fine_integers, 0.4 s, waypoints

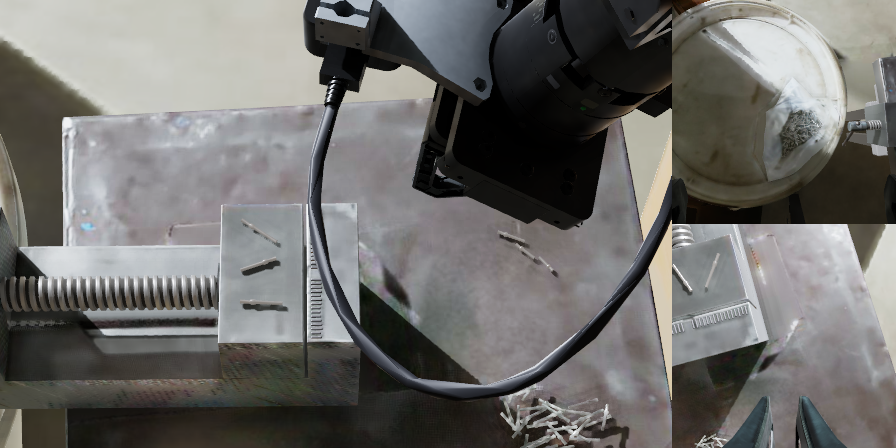R 345 -52 110, 11 41 -91, 97 -23 1, 14. L 273 348 310, 49 -2 -87, -2 -100 1, 98. Camera -2 -1 707, 47 -1 -88, 0 -100 1
34543,-5221,10988,-22251,-17565,-5060,1431,27333,34752,31003,30208,-306,7862,9820

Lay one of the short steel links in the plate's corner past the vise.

37014,-9773,4293,-23710,-16130,-4877,1568,27343,34747,31023,30201,-299,7875,9820
